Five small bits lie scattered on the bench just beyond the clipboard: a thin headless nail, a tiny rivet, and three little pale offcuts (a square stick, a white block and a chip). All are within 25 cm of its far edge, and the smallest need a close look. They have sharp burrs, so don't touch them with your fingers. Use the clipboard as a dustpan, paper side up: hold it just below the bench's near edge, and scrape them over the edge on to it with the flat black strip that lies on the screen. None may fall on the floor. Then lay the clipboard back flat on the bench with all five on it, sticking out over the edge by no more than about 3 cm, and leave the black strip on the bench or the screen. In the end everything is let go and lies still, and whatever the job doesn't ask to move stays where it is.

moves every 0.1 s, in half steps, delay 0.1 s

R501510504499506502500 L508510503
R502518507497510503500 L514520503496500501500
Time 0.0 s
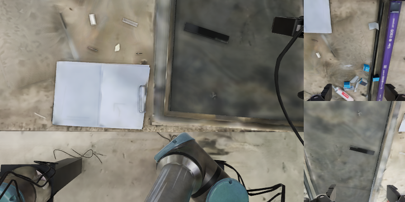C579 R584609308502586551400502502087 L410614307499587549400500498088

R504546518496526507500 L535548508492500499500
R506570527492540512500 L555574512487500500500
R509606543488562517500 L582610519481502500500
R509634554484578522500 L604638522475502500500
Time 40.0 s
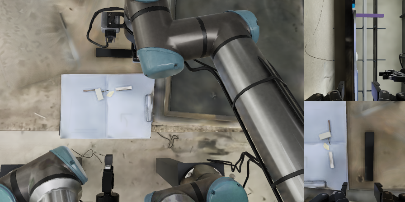C579 R509676318500600500499500600049 L489714240500496600500400496050

hold
hold
hold
hold
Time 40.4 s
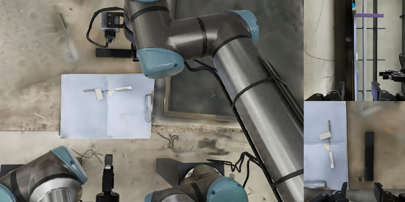C579 R509676318500600500499500600049 L489714240500496600500400496050

hold
hold
hold
hold
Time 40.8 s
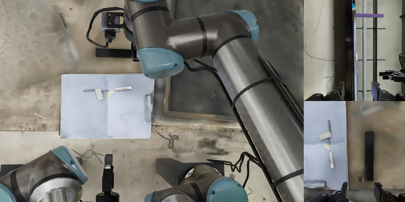C579 R509676318500600500499500600049 L489714240500496600500400496050

done
